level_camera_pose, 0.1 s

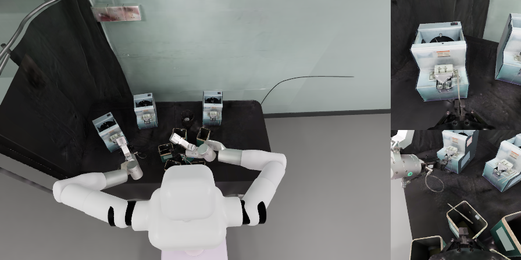R -121 1158 506, -75 59 31, 37 -1 93, 0. L -408 1220 563, -45 46 76, 86 0 51, 2. Camera 1319, 1 88 48, 100 -1 0
R470790376425559531537499593000 L398805391455546576586500551002

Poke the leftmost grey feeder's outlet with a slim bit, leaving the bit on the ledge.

L397805394456546577586500550000
